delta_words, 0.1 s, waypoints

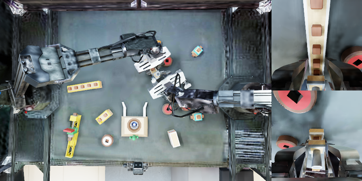R 86 650 91, -26 85 45, -86 1 -51, 30. L 68 686 125, 10 98 -19, 87 1 50, 31. Camera 700, -2 100 4, 100 2 0

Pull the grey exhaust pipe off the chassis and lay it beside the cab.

R left 3 up 19 near 1 tipleft 1 close 30 L left 3 down 8 near 2 tipnear 1 tipleft 1 close 31
